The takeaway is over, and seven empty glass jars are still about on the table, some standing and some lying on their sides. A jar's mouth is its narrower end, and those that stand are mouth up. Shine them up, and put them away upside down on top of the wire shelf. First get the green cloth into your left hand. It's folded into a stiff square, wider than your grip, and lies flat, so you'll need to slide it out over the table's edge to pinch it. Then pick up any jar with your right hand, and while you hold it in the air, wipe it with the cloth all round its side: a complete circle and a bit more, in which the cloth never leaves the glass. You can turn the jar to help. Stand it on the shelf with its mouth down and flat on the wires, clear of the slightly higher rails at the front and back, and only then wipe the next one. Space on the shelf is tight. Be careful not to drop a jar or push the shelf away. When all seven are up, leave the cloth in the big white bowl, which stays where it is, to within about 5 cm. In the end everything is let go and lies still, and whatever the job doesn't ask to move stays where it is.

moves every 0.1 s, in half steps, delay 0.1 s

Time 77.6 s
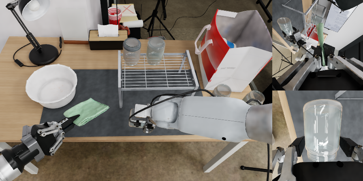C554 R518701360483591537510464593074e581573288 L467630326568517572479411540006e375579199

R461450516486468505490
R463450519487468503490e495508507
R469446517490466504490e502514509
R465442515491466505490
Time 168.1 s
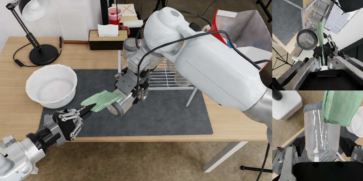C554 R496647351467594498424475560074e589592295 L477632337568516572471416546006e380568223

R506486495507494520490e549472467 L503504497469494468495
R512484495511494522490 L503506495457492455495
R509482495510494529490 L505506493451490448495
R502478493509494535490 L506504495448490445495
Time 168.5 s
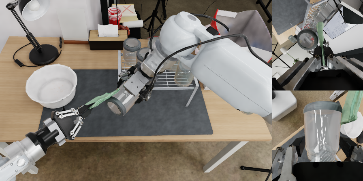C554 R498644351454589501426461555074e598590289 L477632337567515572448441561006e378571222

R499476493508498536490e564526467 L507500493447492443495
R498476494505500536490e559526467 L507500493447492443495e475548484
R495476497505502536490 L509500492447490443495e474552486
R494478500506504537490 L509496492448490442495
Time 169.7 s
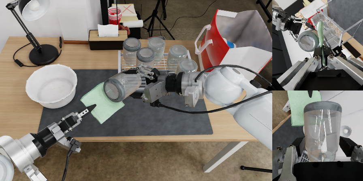C554 R495630356411534530484414549074e626611270 L477633336567516573460590517006e368597216

R480510502513520521490e512542487 L504492499448488442495
R479510500514520519490 L506492498449490443495
R480514499516520515490 L501490499451488442495
R480516502518520514490 L499492501448486442495
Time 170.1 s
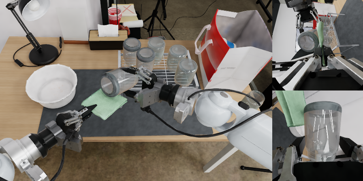C554 R492629359413516547505408540074e628618268 L478632336567516573502597477006e367602216

R482520500521518511490 L500492503448488442495
R480524499522516510490 L501494501449488443495
R480526499523516511490 L497496503448486442495
R483530499525514510490 L497494503448486442495
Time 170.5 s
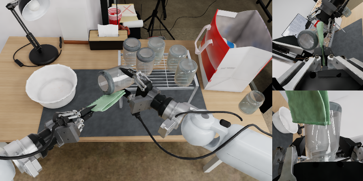C554 R490630362421498561519404521074e626624270 L478632336567516573544571444006e367605215

R485532498526512509490 L499494501449488443495
R489532499529512509490e473560518 L496494504449486443495
R492534500532508509490e472562514 L495494507448486442495
R497532500532506509490 L495494507448486442495
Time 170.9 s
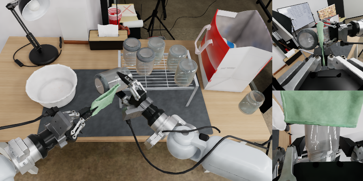C554 R487633362428478566526404496074e621634274 L478632336567516572569520431006e366607215

R501530499532504509490 L491496508448484445495
R503528497532502509490 L491498508448484445495
R504526496532500509490 L491498508447484443495
R507522493531498510490 L491500508447484443495
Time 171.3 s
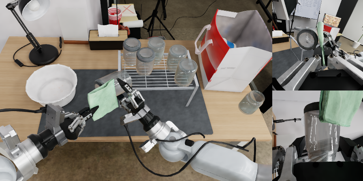C554 R487637362431457559532409473074e615643277 L478631336568517572572462441006e366608215

R508518491529494512490 L493502507449486446495
R509514492526492511490 L493504507455488452495
R509510495519496507490 L491504508468490467495
R507506493515496508490e482528500 L490504506472490471495
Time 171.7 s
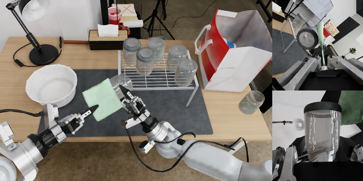C554 R489640360433442546540419457074e609650280 L478631336568516571553422467006e366608215

R506500486516494509490e479528503 L491504505469490468495
R509498486518494511490 L496506504467492465495
R507496493511496506490 L496506504480494480495
R503496497 L494506505495496497495
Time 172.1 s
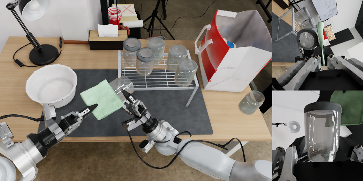C554 R490641358434434537546426451074e605654280 L478631336568516571535407487006e366609215

R503494497 L494504502
R502492496 L496504501
R502492496 L497504503
R502492496 L497504503
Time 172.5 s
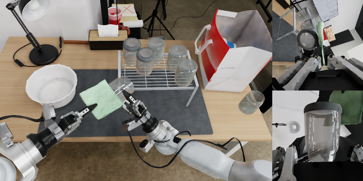C554 R490641358434434537546426451074e605654281 L478631336567516572535407489006e366609214

R500494497 L497506503
R500494497 L497506503
R500494497 L497506503
R500496497 L496504501
R500496497 L496504501
R500496497 L497504503
L499504501
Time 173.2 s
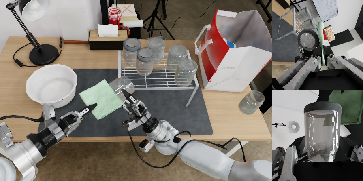C554 R490641358434434536547427450074e605654281 L478631336567516572535407488006e366609214

L499504501
L499504501
L499504501
R508518515496500504490 L499504501
R515538529490500506490 L499504501
R530550548475504508490 L499504501
R543554558465504512490
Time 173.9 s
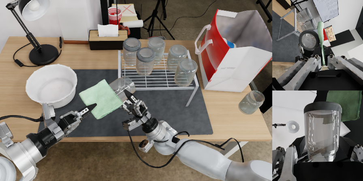C554 R492643360438432539551427454074e603656280 L477632337567517572535407489006e366609215

R544544549462504515490 L503496497
R541540543462504515490 L503492497
R539532538465502518490e514522471 L503492497531508532495
R538530536466502519490e513522472 L503494497561516563495
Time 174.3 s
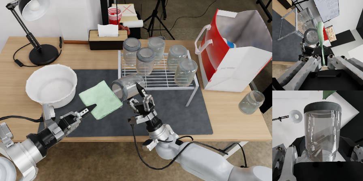C554 R501648370448436556560426471074e605659277 L477632337567517573540409485006e366609215

R539528535466502519490 L501496499569518572495
R539524532468502521490 L499500501568516573495
R538522531469504522490 L500498500568516573495
R534522529469504522490 L500498500568516573495
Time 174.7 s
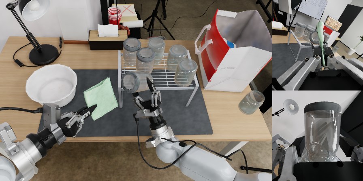C554 R511650377461442571573433485074e608662273 L477632337567517573572459443006e366608215

R534522529470504524490 L501496501568516573495
R534520529472504525490 L501496501569516572495
R532520527473502527490 L500496500569516572495
R531518526476502527490 L500500500568516573495
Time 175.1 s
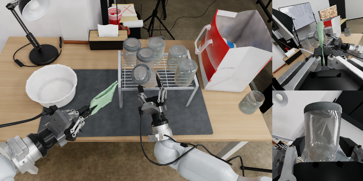C554 R519651384475451583585447494074e608664270 L478631337566516573566533433006e367606215

R531518523476504527490e497522484 L500498500568516573495
R527518521476504530490e494524484 L499496501568516573495
R522516518477502531490 L499496501568516573495
R520514517477500528490 L499496501569516572495
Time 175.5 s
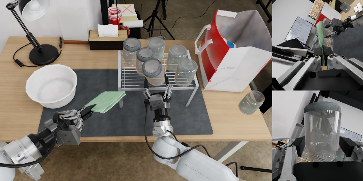C554 R527652389489461591594467497074e608667268 L478632336567515573524588460006e367604215

R514514509477498528490 L500498500569516572495
R508512503478496530490 L500498500568516573495
R502516506477494531490 L500498500568516573495
R502520511478494530490 L501498499568516573495
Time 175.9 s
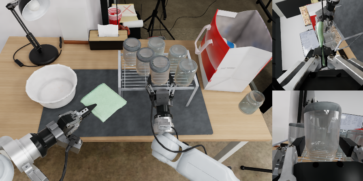C554 R532654391497474597600490500074e607669267 L478632336567515572469594510006e367600216

R496526514488494516490 L501498499553512557495
R489530512494496502490 L501498499535508536495
R492538512e489516494 L501498499525506526495
R494534511e489516494 L501498499519504521495
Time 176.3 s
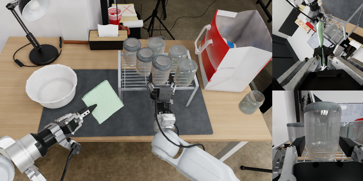C554 R532656393498481598600501502074e606670267 L478632336568515572440568543006e369594216

R495532510 L501498499516504518495
R494528508 L500498500516504518495
R491526508 L500498500516504515495
R491526505 L500496500509502508495
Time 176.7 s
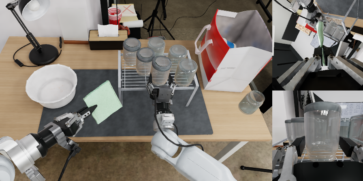C554 R532659395499481598600501502074e605672266 L478632336568515572433553552006e370591217

R491528502
R490524501
R490520501
R492516500
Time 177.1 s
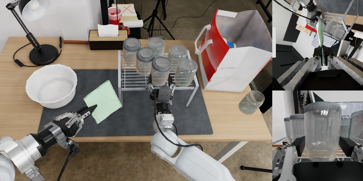C554 R532661396499482598600501502073e604672266 L478632336568515572433551553006e370590217

R492516500
R492516500
R496512501
R497506500
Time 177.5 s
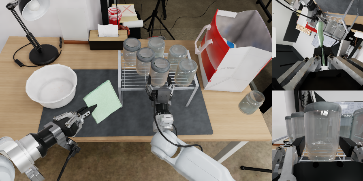C554 R532662396497482598600501503073e604672266 L478632336568515572433551554006e370590217

R497504500
R497504500
R499504499
R499504499
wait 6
R500502500500500500515 L500500500529506533495
R500502500500500500515 L500500500560514564495
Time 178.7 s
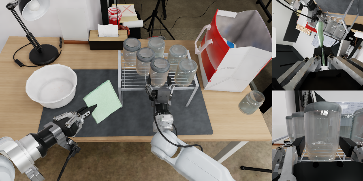C554 R531662395497482598600500503074e604672266 L478632336568515572431545556006e370589217

R501500499500500500513 L501502499568516573495
R503490500 L500506500565516573495
R504474480 L500508500565516573495
R504460462 L497506500568514573495
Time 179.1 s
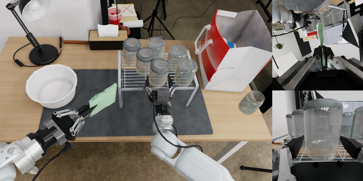C554 R531663395497483598600500503087e605672265 L478631336569515571433474570006e376576220

R501454456 L497508500556512563495
R498460459 L500508497540510545495
R499466466 L499506501531506534495
R500472473 L497506503525504528495
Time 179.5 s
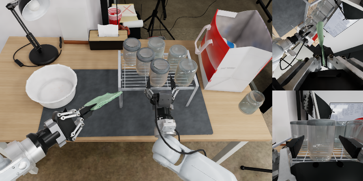C554 R532656387497483598600500503087e609671263 L478631336568515571460426554006e381568223

R501478480 L499504501516504521495
R501480483 L497506500517504522495
R504482486 L497502503523504525495e501498501
R502482487 L497502503523504523495e503496503
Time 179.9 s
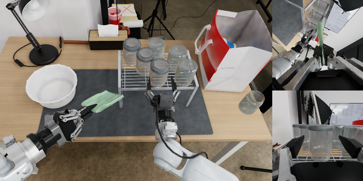C554 R531653383497483598600500503087e610670262 L478632336568517571477413543006e382566224

R502484487 L497500503521504521495
R502486487 L497504503521504524495
R502486487 L497504503521504524495
R502488493 L496504504513502515495
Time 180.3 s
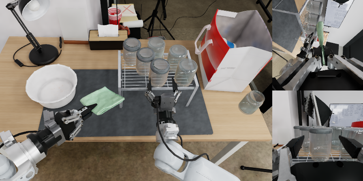C554 R532651381497482598600500503087e611670261 L478632336568516571493404528006e384564225

R502490496 L496504504502498506495e518478508
R504494499e498506494 L496502504e517480507
R503494500e498508494
R500494500
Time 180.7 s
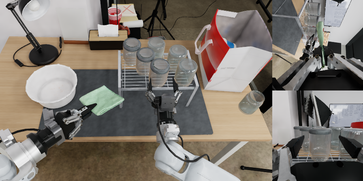C554 R532650380497483598600500503087e612670261 L478632337568517572498403525006e386561226

R500494500
R500494500
R500494500
R500496500
hold
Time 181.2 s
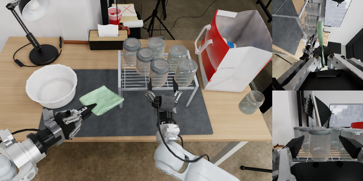C554 R532650380497482598600500503087e611670260 L477632337567517572498403525006e386561226

hold
hold
hold
R523512496497492503514
R544524493494484505514
